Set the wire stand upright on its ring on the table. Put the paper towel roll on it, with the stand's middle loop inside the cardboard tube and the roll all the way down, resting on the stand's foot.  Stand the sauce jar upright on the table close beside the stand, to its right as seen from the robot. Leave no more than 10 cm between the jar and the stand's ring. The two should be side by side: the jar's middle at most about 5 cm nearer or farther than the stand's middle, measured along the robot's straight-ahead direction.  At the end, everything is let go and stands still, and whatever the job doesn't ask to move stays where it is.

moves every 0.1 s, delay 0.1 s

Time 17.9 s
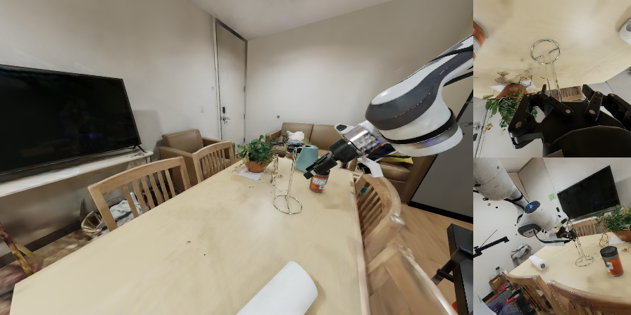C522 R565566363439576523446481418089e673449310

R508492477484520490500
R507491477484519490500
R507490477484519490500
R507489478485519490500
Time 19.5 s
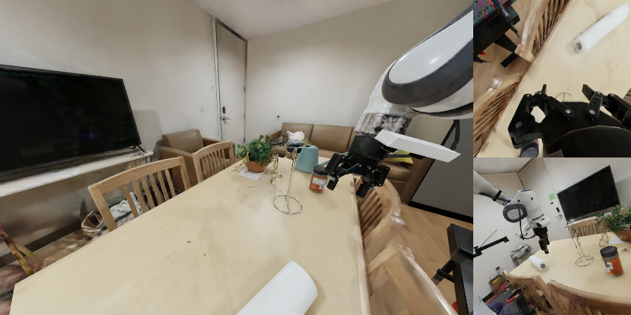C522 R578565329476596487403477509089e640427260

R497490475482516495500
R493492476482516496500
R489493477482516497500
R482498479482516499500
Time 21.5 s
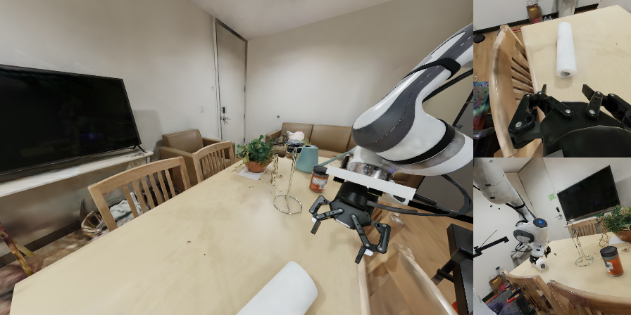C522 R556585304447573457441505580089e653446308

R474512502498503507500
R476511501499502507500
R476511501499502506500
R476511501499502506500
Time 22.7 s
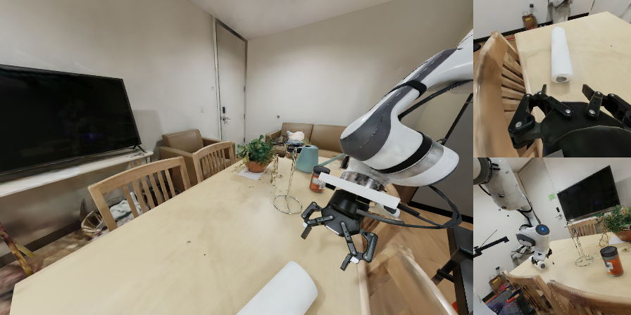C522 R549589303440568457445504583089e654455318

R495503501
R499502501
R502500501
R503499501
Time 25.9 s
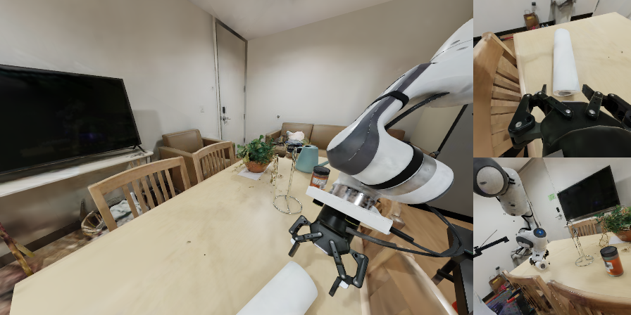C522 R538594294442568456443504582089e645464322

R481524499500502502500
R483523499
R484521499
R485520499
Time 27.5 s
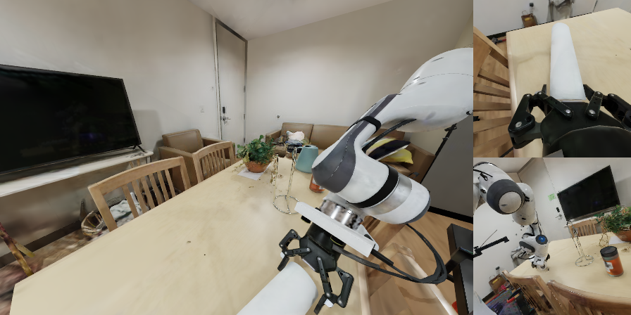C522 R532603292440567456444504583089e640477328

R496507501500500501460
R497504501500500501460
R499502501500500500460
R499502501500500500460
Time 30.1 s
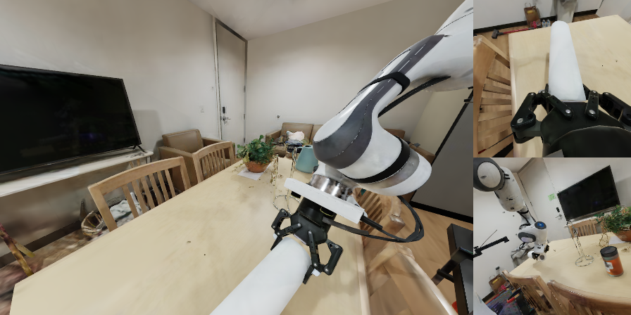C522 R527587299447574458438500579077e634454311

R544433536516492480490
R546431537516492479490
R546430537517492479490
R543430537516493479490
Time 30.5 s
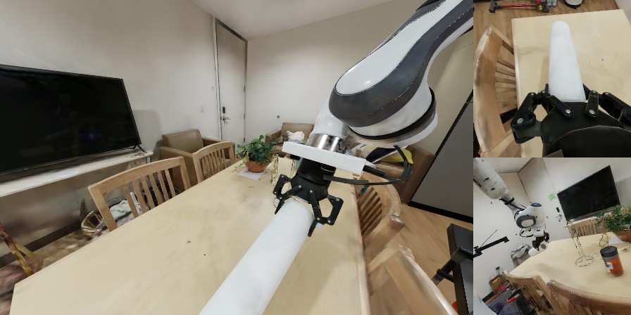C522 R533569311462586467429496571077e635437289

R539431537516493480490
R537433537516494480490
R535435538517494481490
R533436538517494482490
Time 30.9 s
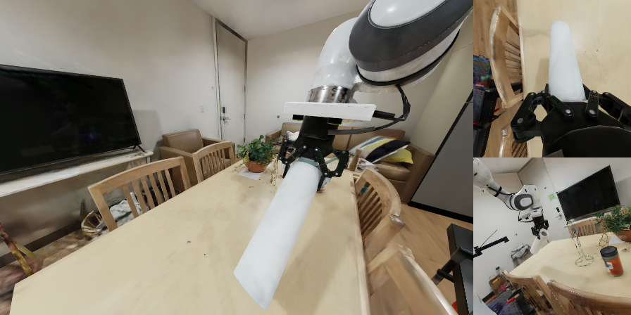C522 R540548323479596480422496562077e639430274

R530436539518494482490
R529436540518494483490
R527436540519494483490
R525436541520494484490
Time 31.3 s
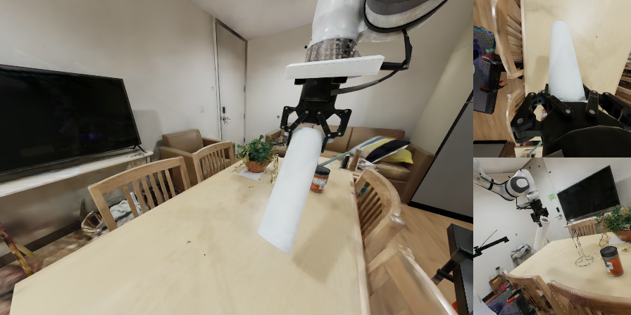C522 R545529336494600499415496553077e641428268

R523435541521494485490
R522435542521493485490
R522435542521493486490
R521435542521493486490
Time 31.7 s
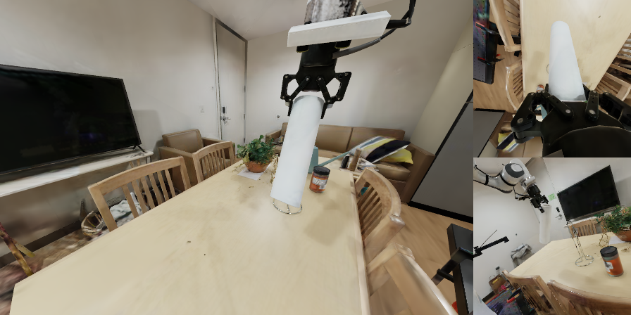C522 R548509349505598521410495543077e642427266

R521435543521492486490
R521435543522492486490
R520436542521491486490
R520437541521491486490
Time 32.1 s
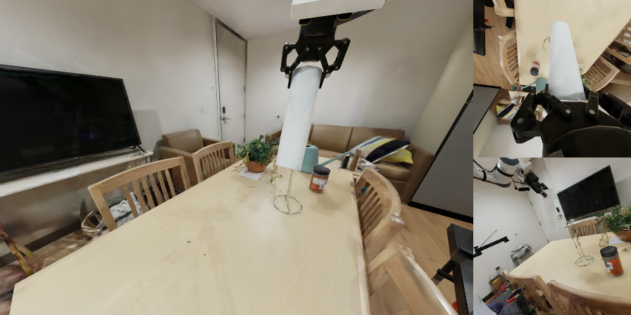C522 R550490362511589544406495532077e642427265

R520449536518493487490
R519461531516494488490
R518482521511497490490
R515496514507498493490
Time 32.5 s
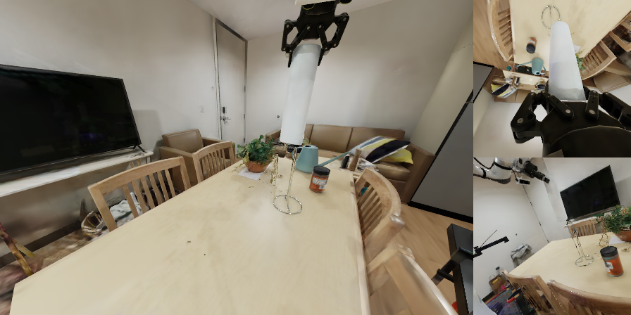C522 R551475373514578561403499524077e642427265

R513505509505499495490
R512509507503499496490
R512512506503500496490
R512513504502500496490
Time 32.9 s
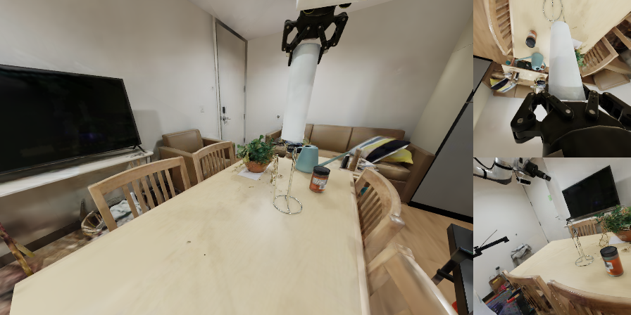C522 R552474375515576564402501522077e642427265

R512512504502501497490
R512510503502501497490
R512507503502501497490
R511505503502501498490
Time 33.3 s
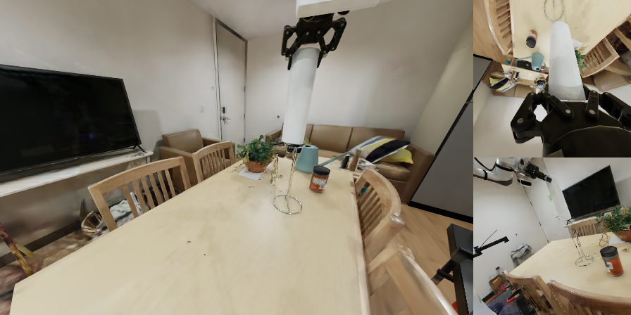C522 R552476375515576564402502521077e642427265

R511504503503501498490
R511504503502501498490
R512505503502502498490
R511504502502502498490
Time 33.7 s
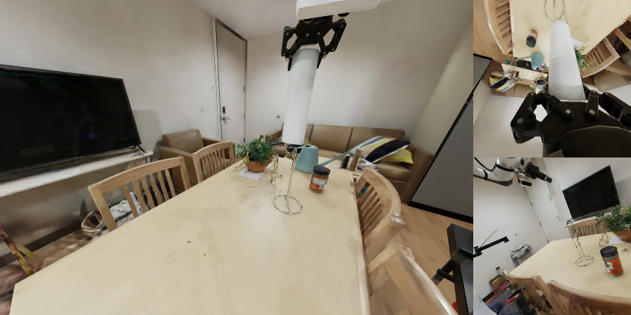C522 R553477376516575564402502521077e642427265

R508501501
R505499499
R504498498
R503497499
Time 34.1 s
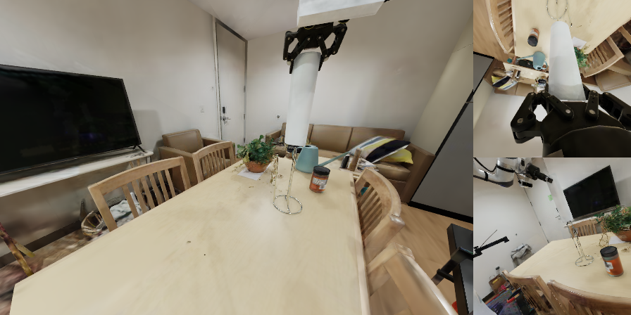C522 R554478376518574565403504522077e642427265

R502498500
hold
hold
hold
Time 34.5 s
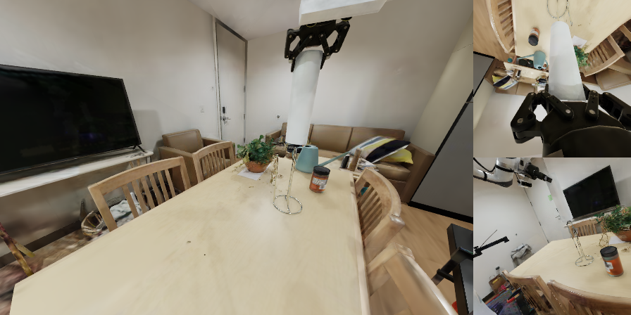C522 R555477376518574565403503523077e643427264

hold
R498501500
R498501499
R498501499
R498501499
R498501499
R498501500
hold
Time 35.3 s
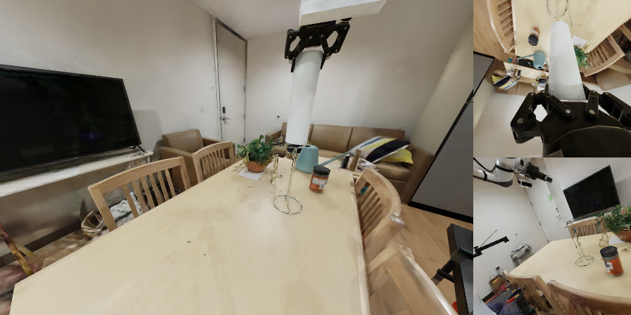C522 R555477376518574565403503523077e643427264

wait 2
R499503500
R499504499
R499507499
R499508499
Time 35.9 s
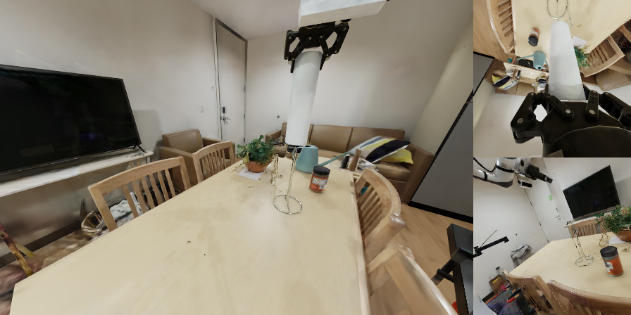C522 R555478376518574565403504522077e642427264

R499508500
R500509500
R500509501
R500508501
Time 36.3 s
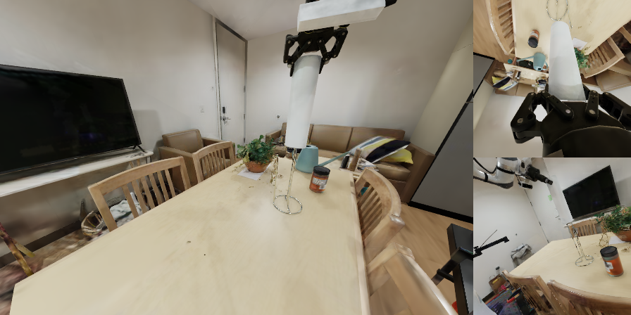C522 R555481375518574564403504523077e642427264

R501508502
R501508502
R501507502
R501507502
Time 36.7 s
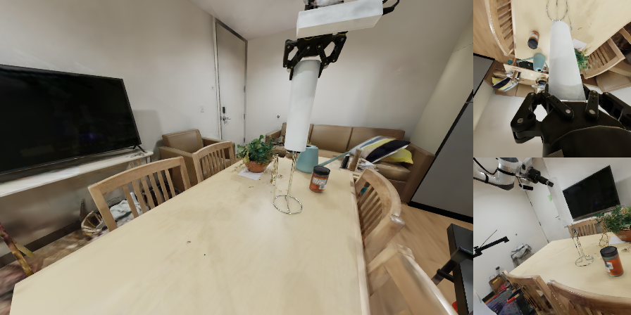C522 R555483375518575564403504523077e642427265

R501508502
R501507502
R501508502
R501508502
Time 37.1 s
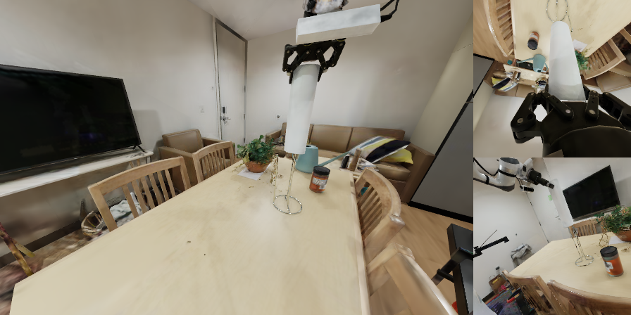C522 R555486375518575564403504523077e642427265

R501506502
R501505502
R501503502
R501502502
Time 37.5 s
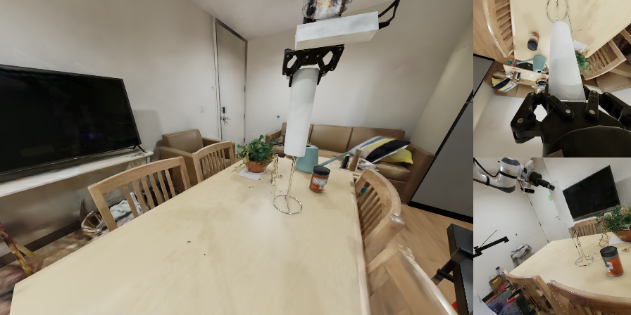C522 R555488375518575564403504523077e642427265

hold
hold
R500499502
R500499502
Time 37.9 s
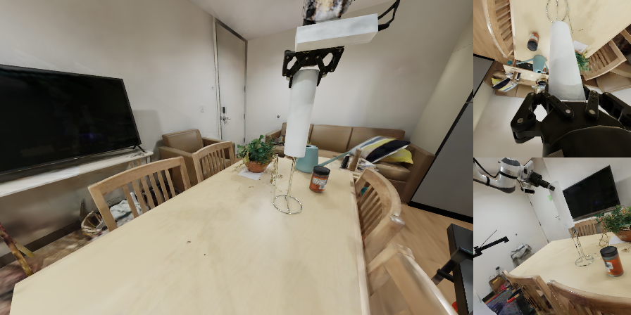C522 R555489375518575564403504523077e642427265

hold
hold
hold
hold
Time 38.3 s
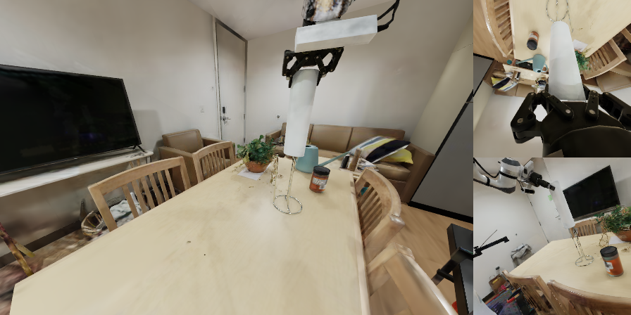C522 R555488376518574565403503523077e642427265

hold
R501506500
R501512500
R501526500
R501538500
R500536500
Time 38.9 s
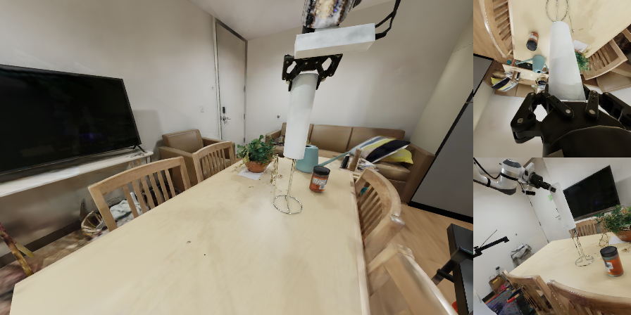C522 R555493376518574565403503523077e642427266

R500540500
R500541500
R500539500
R501542500
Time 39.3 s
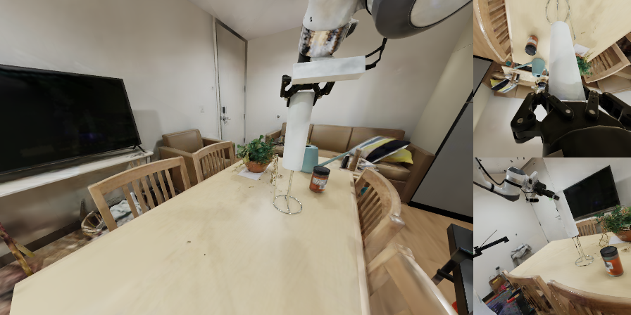C522 R555505376518574565403504522077e641428269

R500544500
R500541499
R499543499
R499544499
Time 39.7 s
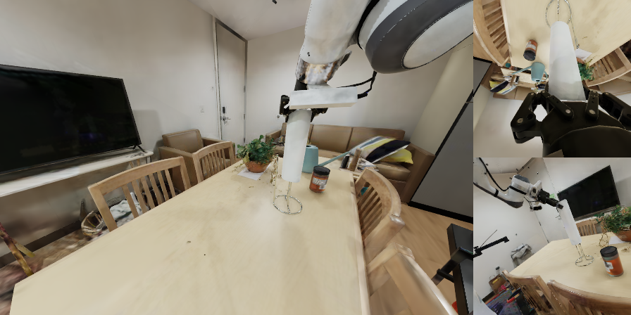C522 R556518377518574565403504522077e640429274

R499541500
R498542500
R498540501
R498536501
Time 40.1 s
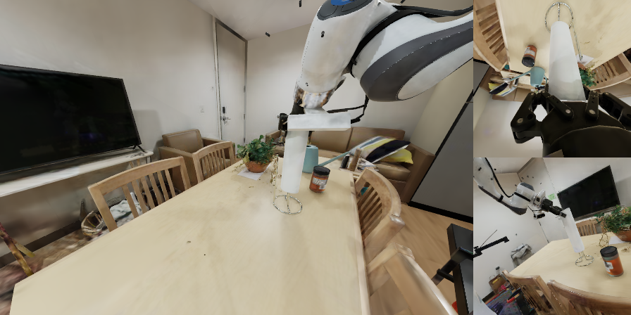C522 R557532377518574565403504522077e638432279

R498531500
R498524500
R497519500
R497514501
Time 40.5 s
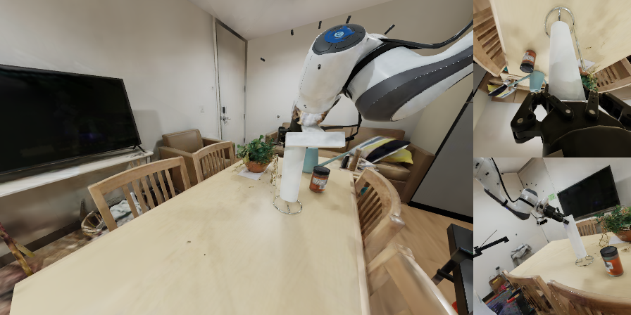C522 R557542377518574565403504522077e636434284

R498508501
R498506501
R498505501
R498506501
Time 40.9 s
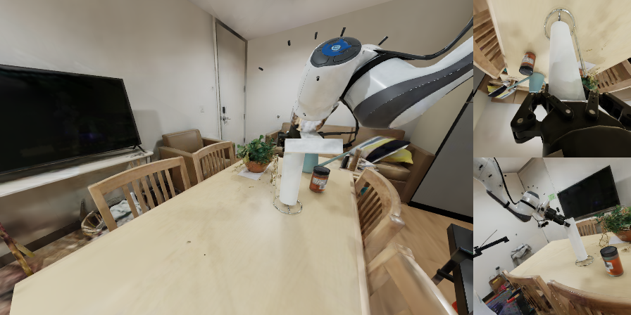C522 R557546377518574564403504522077e635435286

R498507500
R498507500
R498506500
R498503501
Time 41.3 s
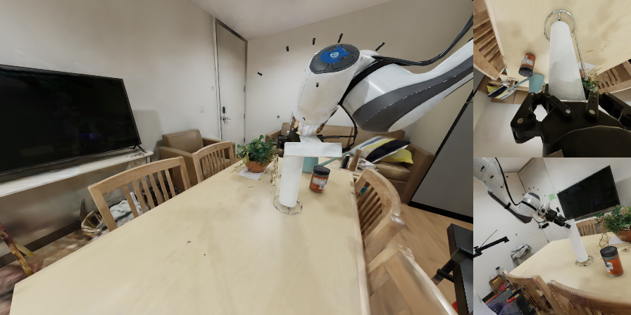C522 R557548377518574565403504522077e634436288

R498500501
R498498501
R498497501
R498497501500500500514
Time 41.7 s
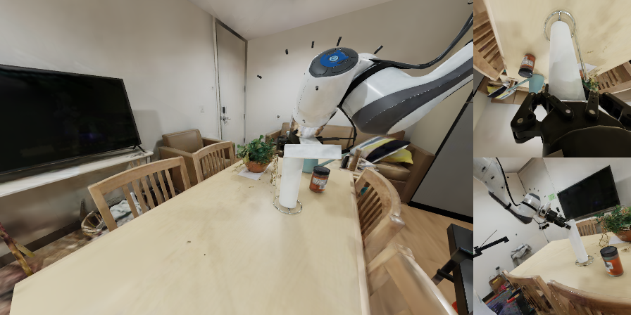C522 R557550377518574564403504522077e634436288

R498497501500500500511
R498497501500500500511
R498497501500500500506
R499498501
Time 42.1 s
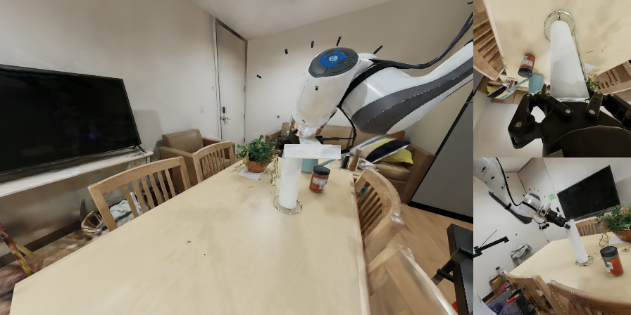C522 R556549377517574565403504522088e633436288

hold
hold
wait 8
R500494495
R499488492
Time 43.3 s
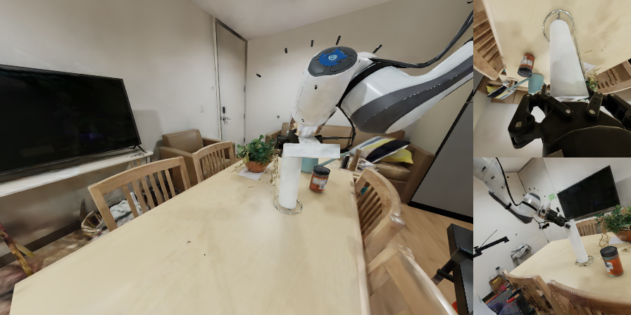C522 R556549377517574565403503522088e633436288

R498475488
R497463485499499500500
R503463497496497501500
R510467510494496501500
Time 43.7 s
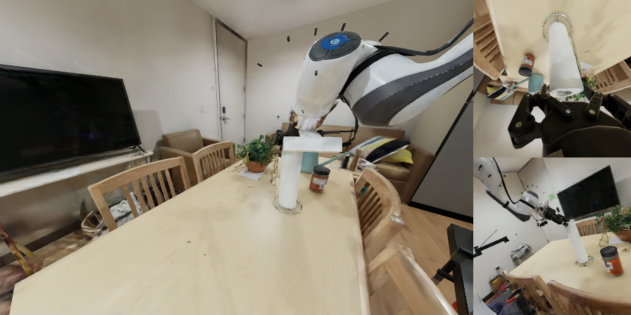C522 R555543375517576563402503522088e635435285

R518482526492495502500
R523496537490494503500
R523506541490494503500
R524513541489494503500
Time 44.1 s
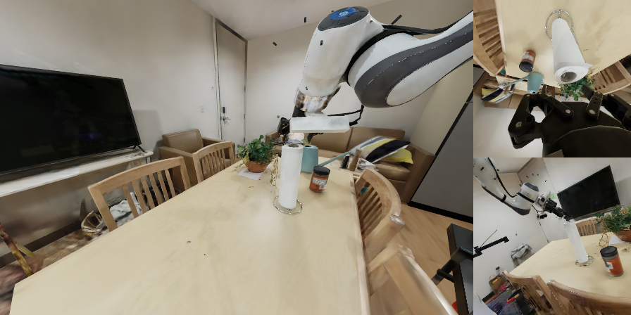C522 R559536381513581558402503517088e638432282

R522518539489493503500
R518520535489494503500
R520524533489494503500
R522526531488494503500
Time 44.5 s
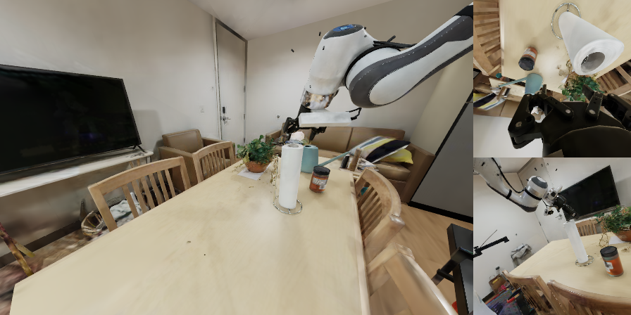C522 R568539392508587549401503512088e641434287

R522527528489494503500
R525529526489494502500
R526531524489494502500
R527533522489494502500
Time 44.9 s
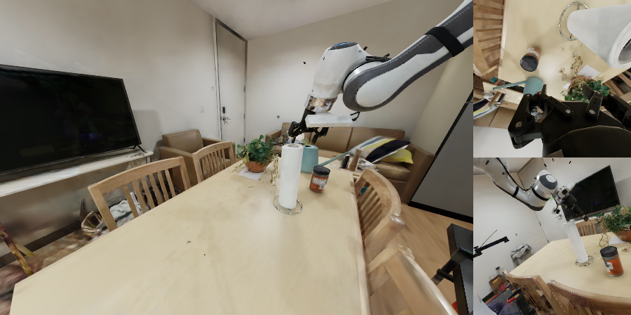C522 R576546400505592540400502506088e644437294

R528534520489495502500
R528535519489495502500
R528535518489495502500
R518526514491496502500
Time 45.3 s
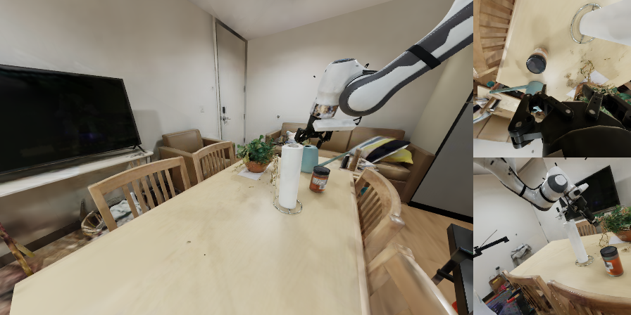C522 R587555405503595530400503501088e648440301

R518526513491496501500
R520527513490496501500
R524530513489496501500
R519525511491497501500
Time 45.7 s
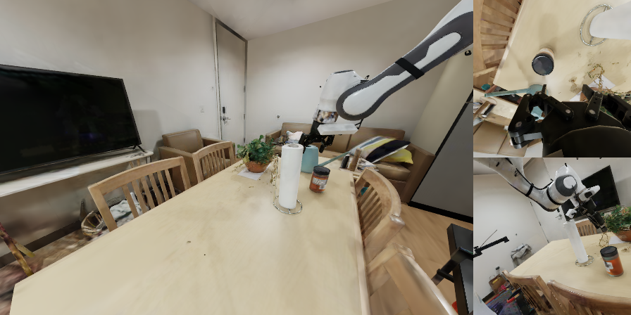C522 R595562409501597522400502496088e651444306

R518524511491497501500
R516522509491497501500
R514520508492498501500
R513517508492498501500
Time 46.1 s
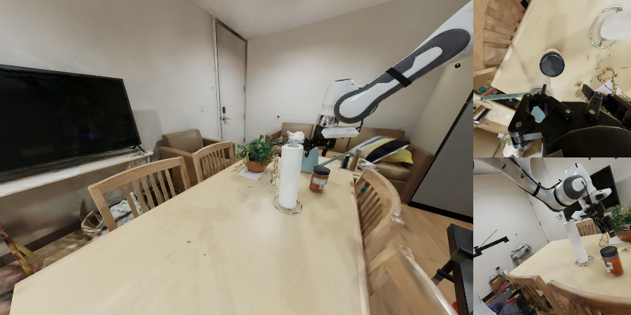C522 R601568413500599516400502493088e654448312

R511516506493498501500
R509513505494499501500
R505510503495500501500
R504508501496500500500
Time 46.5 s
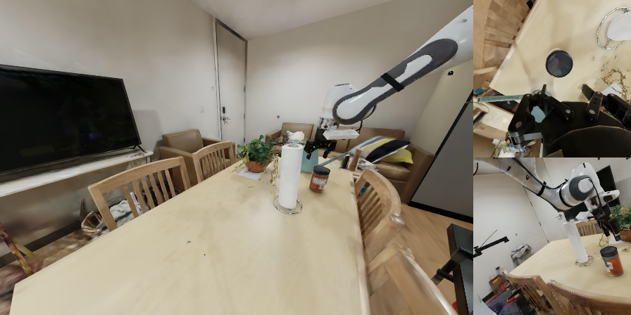C522 R605572415500599511400501491088e655452315

R504508501495500500500
R505508501495499500500
R506509502495499501500
R506509502496500501500
